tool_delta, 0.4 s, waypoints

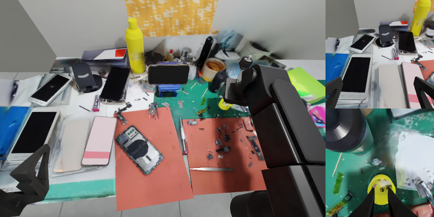R 256 379 278, 6 94 34, 99 0 -17, 18. L -250 274 62, -8 35 93, 100 0 8, 99. Camera 422, 6 85 52, 100 -7 0

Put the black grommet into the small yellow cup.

R503504461502498490502
